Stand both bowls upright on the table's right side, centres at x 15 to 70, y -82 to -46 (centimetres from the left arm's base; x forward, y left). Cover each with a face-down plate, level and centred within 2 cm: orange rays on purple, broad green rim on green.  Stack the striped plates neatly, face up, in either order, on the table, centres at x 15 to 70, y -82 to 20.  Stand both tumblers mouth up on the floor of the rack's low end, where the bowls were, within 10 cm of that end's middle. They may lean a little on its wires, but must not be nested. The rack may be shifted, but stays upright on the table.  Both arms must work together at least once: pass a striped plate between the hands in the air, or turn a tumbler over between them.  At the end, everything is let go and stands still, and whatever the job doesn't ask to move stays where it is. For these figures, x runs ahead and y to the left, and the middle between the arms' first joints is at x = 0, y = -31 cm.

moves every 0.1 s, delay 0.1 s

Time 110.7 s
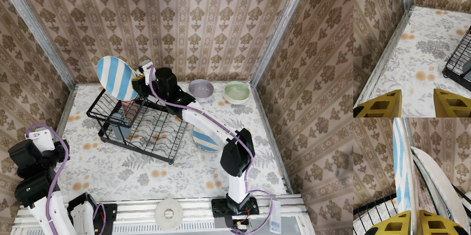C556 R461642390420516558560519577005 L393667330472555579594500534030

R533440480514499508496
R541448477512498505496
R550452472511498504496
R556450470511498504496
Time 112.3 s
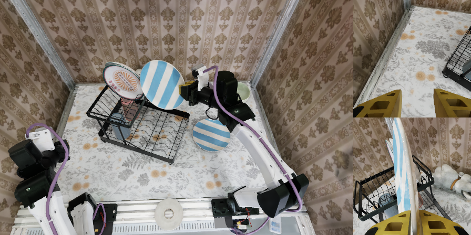C556 R508635373425524562566527570005 L393667330472555579594500534030

R524495473487515516496
R524498475487517517496
R523499475487517518496
R524501477488518518496
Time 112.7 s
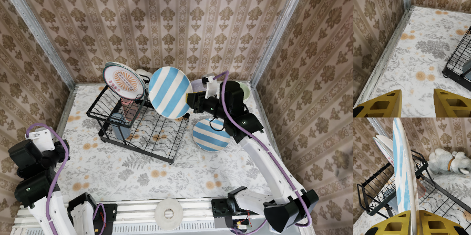C556 R514640367433531567572546552005 L393667330472555579594500534030

R526502480489519518496
R528505485490520518496
R529507489491520519496
R530510493492521519496
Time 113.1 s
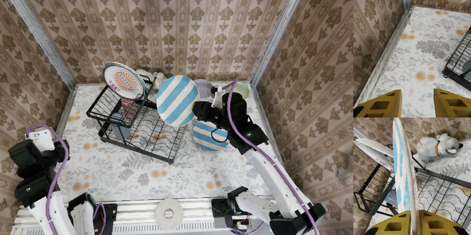C556 R521648361442537572574562527005 L393667330472555579594500534030

R531511496493521519496
R533508502496523521496
R534504507499523522496
R532505509501522521496
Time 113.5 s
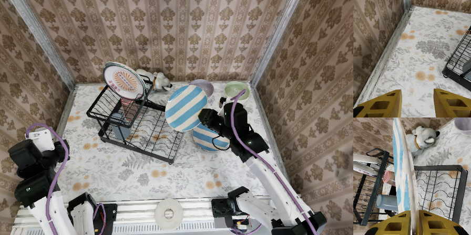C556 R530660360453545576569573500005 L393667330472555579594500534030

R529502512503520520496
R522493511507516518496
R520493511508515517496
R520495511508514516496
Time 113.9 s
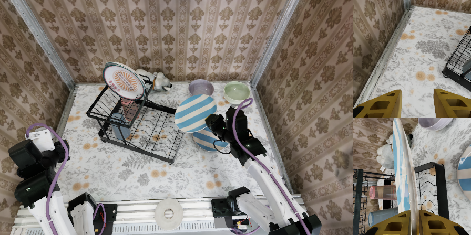C556 R538673362463552577558578476005 L393667330472555579594500534030

R520495511508513515496
R521499510508514515496
R520502508508514516496
R518501507508513515496
